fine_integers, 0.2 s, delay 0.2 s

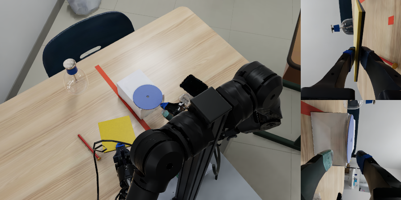R 252 -71 83, 93 35 -15, 14 5 99, 35. L 208 143 120, 90 -34 -26, -24 9 -97, 6. Camera -210 326 1150, 42 -31 -86, -59 -81 0
25183,-7051,8329,11059,15964,13759,3495,20835,14260,11990,-11708,16893,-13035,597

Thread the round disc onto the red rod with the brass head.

25192,-7057,8334,11069,15955,13758,3458,20902,14039,12299,-11731,16755,-13183,0
